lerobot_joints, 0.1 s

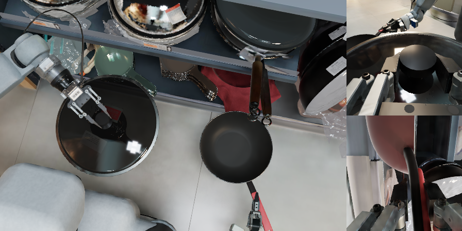R joints -134 49 47 88 -55 15 60, 198 -501 164, 99 9 -7, 6 6 100, 18. L joints 11 -36 26 -100 -51 4 85, 298 31 383, -48 -83 -29, -86 52 -4, 40. Camera 90 -231 1524, 23 5 -97, 22 -98 0
{"right_j1.pos": -134.0, "right_j2.pos": 49.2, "right_j3.pos": 46.8, "right_j4.pos": 87.7, "right_j5.pos": -54.9, "right_j6.pos": 14.7, "right_j7.pos": 60.1, "right_grip.pos": 17, "left_j1.pos": 11.4, "left_j2.pos": -35.5, "left_j3.pos": 25.7, "left_j4.pos": -99.7, "left_j5.pos": -51.0, "left_j6.pos": 3.8, "left_j7.pos": 84.5, "left_grip.pos": 39}

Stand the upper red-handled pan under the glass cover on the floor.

{"right_j1.pos": -126.1, "right_j2.pos": 52.2, "right_j3.pos": 38.7, "right_j4.pos": 80.2, "right_j5.pos": -60.2, "right_j6.pos": 13.2, "right_j7.pos": 63.5, "right_grip.pos": 0, "left_j1.pos": 11.4, "left_j2.pos": -35.5, "left_j3.pos": 25.7, "left_j4.pos": -99.7, "left_j5.pos": -51.0, "left_j6.pos": 3.8, "left_j7.pos": 84.5, "left_grip.pos": 0}
